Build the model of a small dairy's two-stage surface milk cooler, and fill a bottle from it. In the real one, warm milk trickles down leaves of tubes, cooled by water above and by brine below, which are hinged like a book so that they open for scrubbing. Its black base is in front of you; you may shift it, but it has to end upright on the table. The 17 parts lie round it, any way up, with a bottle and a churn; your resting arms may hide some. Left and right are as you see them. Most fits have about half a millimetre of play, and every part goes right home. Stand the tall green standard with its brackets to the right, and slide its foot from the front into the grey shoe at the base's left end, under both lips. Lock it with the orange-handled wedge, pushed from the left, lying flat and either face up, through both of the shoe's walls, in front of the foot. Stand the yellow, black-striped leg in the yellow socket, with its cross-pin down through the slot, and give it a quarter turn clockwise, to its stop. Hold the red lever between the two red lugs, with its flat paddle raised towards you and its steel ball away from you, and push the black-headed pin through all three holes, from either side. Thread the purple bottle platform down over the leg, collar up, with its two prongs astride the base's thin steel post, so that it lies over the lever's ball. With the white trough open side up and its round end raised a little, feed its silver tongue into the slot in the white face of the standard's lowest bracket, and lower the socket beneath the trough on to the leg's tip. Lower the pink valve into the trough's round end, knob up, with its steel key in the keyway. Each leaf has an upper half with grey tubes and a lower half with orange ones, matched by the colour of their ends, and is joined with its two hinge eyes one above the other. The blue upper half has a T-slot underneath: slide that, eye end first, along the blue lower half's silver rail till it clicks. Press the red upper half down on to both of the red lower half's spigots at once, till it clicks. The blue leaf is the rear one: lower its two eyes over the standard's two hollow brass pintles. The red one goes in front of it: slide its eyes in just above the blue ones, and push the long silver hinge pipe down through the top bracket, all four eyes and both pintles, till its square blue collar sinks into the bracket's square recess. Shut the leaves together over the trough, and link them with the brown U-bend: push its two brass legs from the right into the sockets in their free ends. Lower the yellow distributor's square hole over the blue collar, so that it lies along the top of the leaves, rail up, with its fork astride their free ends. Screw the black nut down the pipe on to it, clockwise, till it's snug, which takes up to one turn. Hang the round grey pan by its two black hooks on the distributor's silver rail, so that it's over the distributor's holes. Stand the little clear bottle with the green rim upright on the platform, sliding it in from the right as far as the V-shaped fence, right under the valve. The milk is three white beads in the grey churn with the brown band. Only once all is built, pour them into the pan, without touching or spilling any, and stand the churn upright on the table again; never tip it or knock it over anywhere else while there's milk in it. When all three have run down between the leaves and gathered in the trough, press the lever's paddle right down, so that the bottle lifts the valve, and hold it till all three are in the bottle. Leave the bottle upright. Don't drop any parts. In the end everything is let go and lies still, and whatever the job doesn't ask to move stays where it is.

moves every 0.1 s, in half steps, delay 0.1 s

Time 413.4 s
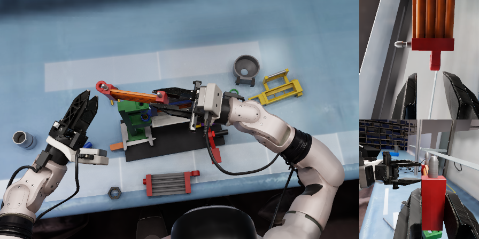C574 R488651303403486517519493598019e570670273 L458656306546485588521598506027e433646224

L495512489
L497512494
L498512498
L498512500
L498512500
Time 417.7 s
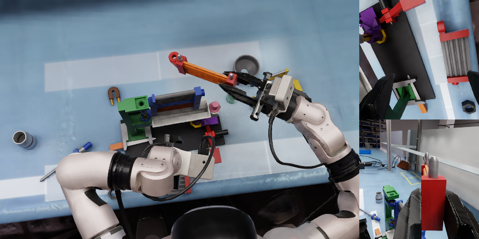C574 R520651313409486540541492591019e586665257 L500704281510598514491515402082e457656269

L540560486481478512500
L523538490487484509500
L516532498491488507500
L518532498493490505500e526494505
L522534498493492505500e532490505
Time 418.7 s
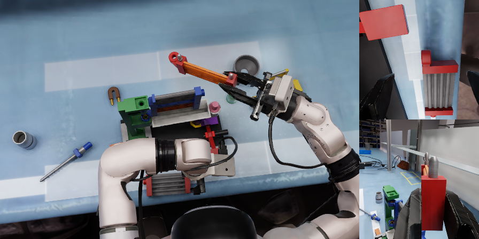C574 R520651313409486540541492591019e586665257 L509721277500600498508498400082e474661274

L506514503
L506516497
L506512499
L504506502
L504500504
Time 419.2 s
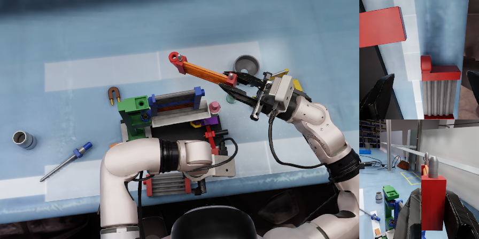C574 R520650313409486540541492591019e586665257 L510724276500600498509498400082e475660274

L504498504
L504496504
L504496504
L504496504
L502496504
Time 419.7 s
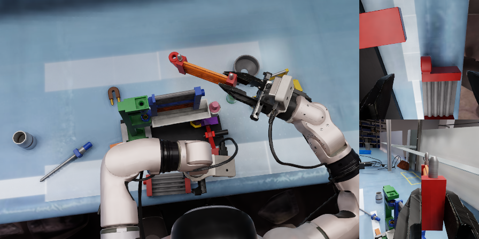C574 R520650313409486540541492591019e586665257 L510724277500600498508498400082e475660274

hold
hold
hold
hold
hold
L500514500500500500460
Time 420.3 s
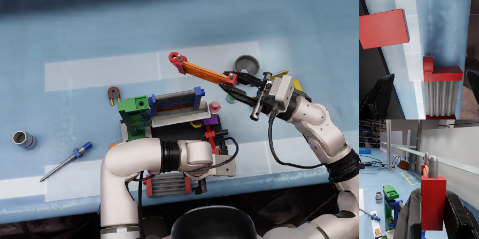C574 R520650313409486540541492591019e586665257 L510724277500600499508499400082e475660274

L502526502500500500460
L502530502500500500461
L500526504500498500480
L500522502500498500493
L500520502
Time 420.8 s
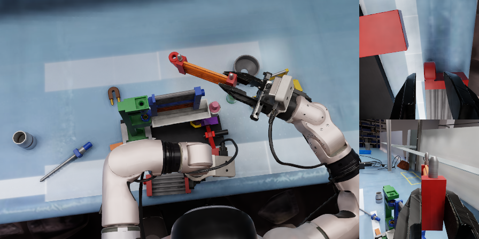C574 R520650313409486540541492591019e586665257 L511728277500600499508499400029e476662274

L500520500
L500520500
L500520498
L500514500
L498508500
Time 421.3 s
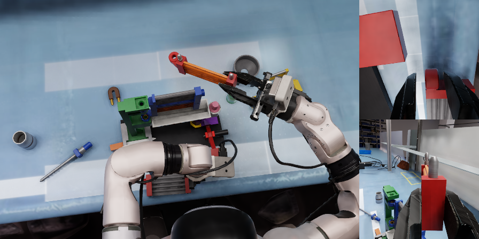C574 R520650313409486540541492591019e586665257 L511732278500600500508500400029e476664274

L498504498
hold
hold
hold
hold
L500500500500500500470
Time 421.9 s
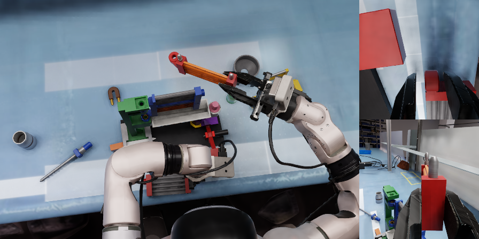C574 R520650313409486540541492591019e586665257 L511733277500600499508499400029e476665273

L500500500500500500470
L500500500500500500485
L500500500500500500487
L500500500500500500487
L500500500500500500487
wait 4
L498474502
L496450502
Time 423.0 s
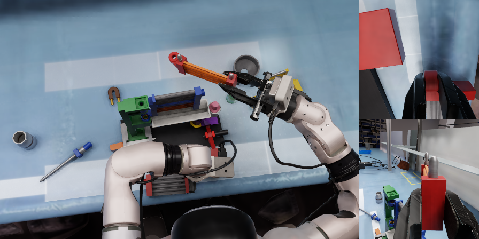C574 R520650313409486540541492591019e586665257 L511732278500600499508499400013e475664273

L472442501498492498490
L450452497496486496490
L460470496498490498490
L459484489498490498490
L447492488498486498490
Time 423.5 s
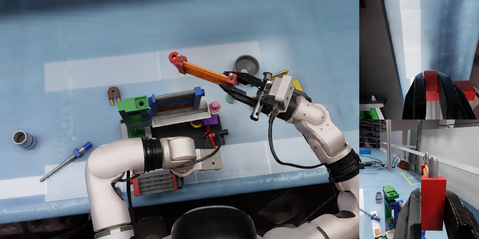C574 R520650313409486540541492591019e586665257 L502724279500600500517500401013e466659272

L427496488498480496490
L453498487498490496490
L456498479500490496490
L448500476500488498490
L431502470500480500490
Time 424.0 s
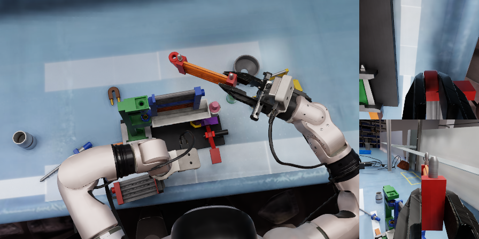C574 R520650313409486540541492591019e586665257 L488724277502600500530500405013e454659267

L457500473498488498490
L465500470498490498490
L467500468498490500490
L465500468498490500490
L475500471496492500490
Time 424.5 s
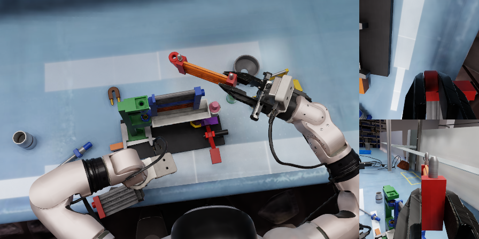C574 R520650313409486540541492591019e586665257 L476724272500600501541500409013e443658259

L481502476498494500490
L484502480498494500490
L488500481
L490500481496496500490
L490502481
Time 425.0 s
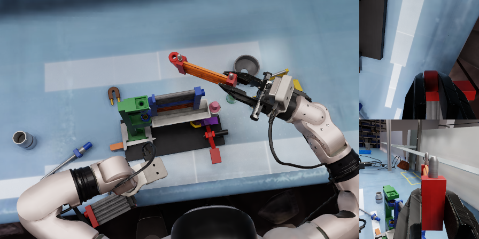C574 R520650313409486540541492591019e586665257 L471723268500600501546500411013e439657254

L490502481498496500490
L490502483498496500490
L494502485
L499502488
L501502492
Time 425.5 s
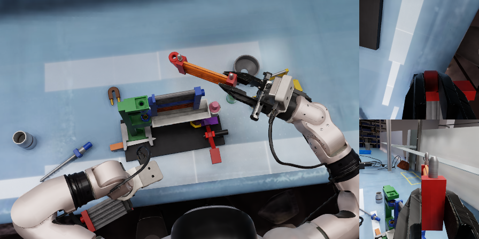C574 R520650313409486540541492591019e586665257 L469723266500600500549501413013e438656251

L501502492
L501502494
L501502492
L501500494
L500500496
hold
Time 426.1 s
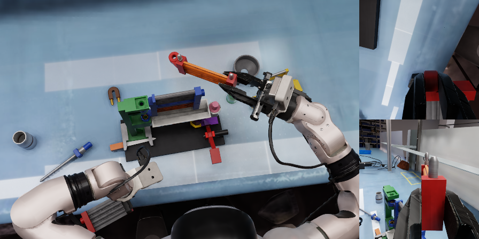C574 R520650313409486540541492591019e586665257 L469723265500600500548500413013e437656251

hold
R498502498496498504490e498506502
R493510491485492512490e496520502
R486518480467484523490e492542501
R483522468454476533490e486560496
R487518454445468542490e483572490
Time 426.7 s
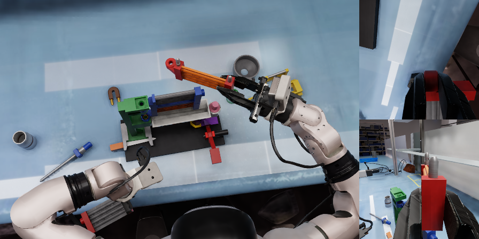C574 R519654312409483537536508593019e585670256 L469723265500600500548500413013e437656251

R496510441444464550490e478578480
R507500432446462554490e475582467
R520492426452462555490e472578459
R530486425460464552490e471568455
R534484429471468547490e471556455
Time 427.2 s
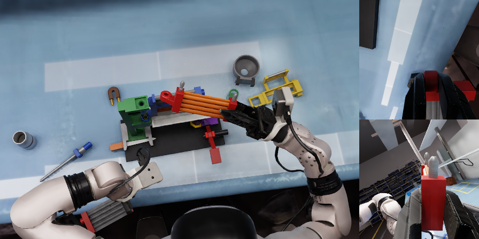C574 R521657300412460527501555583019e580687251 L469723265500600499549500413013e437656251

R531486441482474536490e476542461
R521490456489482523490e483524474
R507494473497488512490e493512487
R498496484500492504490
R493500489500494502490
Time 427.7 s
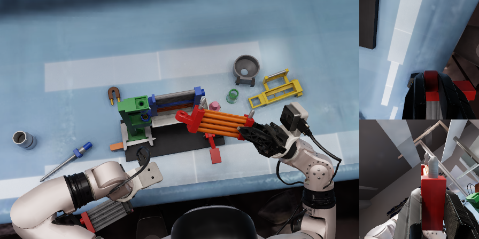C574 R527655292420445523479562576019e576695244 L469723265500600499549500413013e437656251

R493500491
R493500491
R493500491
R493502491
R495502493
R496502496
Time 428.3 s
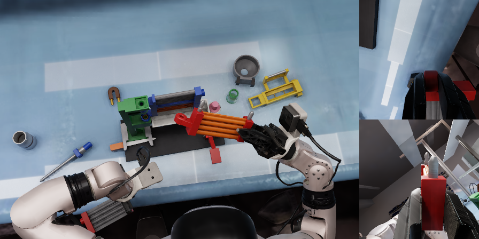C574 R526655291420445521477562575019e576695244 L469723265500600499549500413013e437656251

hold
hold
hold
R496508500496496504490e494506499
R487530495485484512490e479518494
R469558485471468523490e457532489
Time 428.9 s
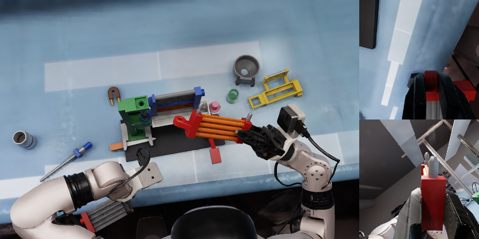C574 R526655290420443520473562573019e574696243 L469723265500600499549500413013e437656251

R449580470458452534490e438542481
R431582452453440541490e424544478
R422570437453432545490e416536475
R425550431459432546490e420528477
R436532437465440540490e432516480
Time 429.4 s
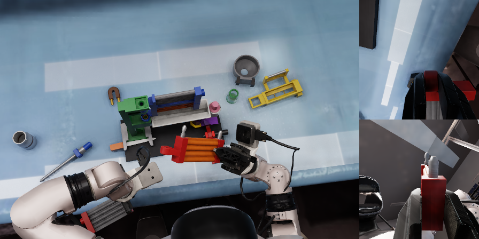C574 R514669281437424512431563535019e560704239 L469723265500600499549500413013e437656251

R455518453477458526490e455508485
R473508471489476511490e479504492
R486504484498488502490
R491502491
R491502493
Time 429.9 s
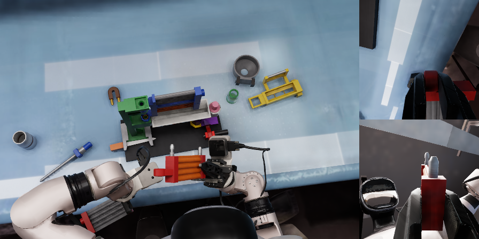C574 R508672275447416510417554511019e552706237 L469723265500600499549500413013e437656251

R493500493
R492500495
R494500495
R494500497
hold
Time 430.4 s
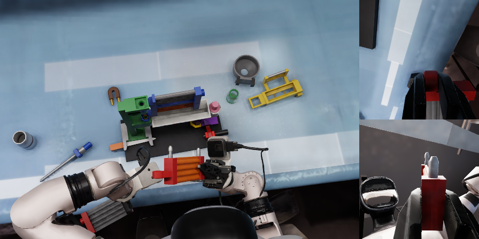C574 R508672274446416509417554510019e552706237 L469723265500600499549500413013e437656251

hold
hold
R500498498498502500490
R502496498
R504496498
R504496498
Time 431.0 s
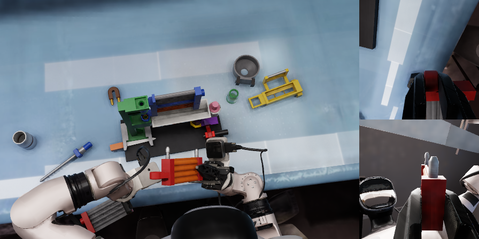C574 R507672274445417510417555509019e552706236 L469723265500600499549500413013e437656251

R504498500
R504498500
R504498500
R504498500
hold
hold
